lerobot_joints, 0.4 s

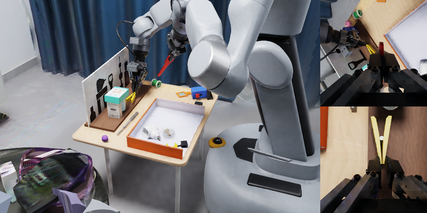R joints -9 75 -56 28 17 6 -53, 535 -81 36, -2 47 -88, 100 3 -1, 10. L joints 46 -51 25 -127 55 21 66, 337 3 260, 38 -39 -84, -67 52 -54, 4. Camera -54 1102 756, 32 -80 -51, -93 -36 -1
{"right_j1.pos": -9.4, "right_j2.pos": 74.6, "right_j3.pos": -56.3, "right_j4.pos": 28.3, "right_j5.pos": 17.2, "right_j6.pos": 5.9, "right_j7.pos": -52.9, "right_grip.pos": 10, "left_j1.pos": 46.4, "left_j2.pos": -51.4, "left_j3.pos": 25.4, "left_j4.pos": -126.6, "left_j5.pos": 55.5, "left_j6.pos": 21.0, "left_j7.pos": 65.7, "left_grip.pos": 4}

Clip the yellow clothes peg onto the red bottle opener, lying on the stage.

{"right_j1.pos": -9.2, "right_j2.pos": 74.8, "right_j3.pos": -56.3, "right_j4.pos": 28.2, "right_j5.pos": 17.1, "right_j6.pos": 5.9, "right_j7.pos": -53.0, "right_grip.pos": 0, "left_j1.pos": 46.4, "left_j2.pos": -51.4, "left_j3.pos": 25.4, "left_j4.pos": -126.6, "left_j5.pos": 55.5, "left_j6.pos": 21.0, "left_j7.pos": 65.7, "left_grip.pos": 0}
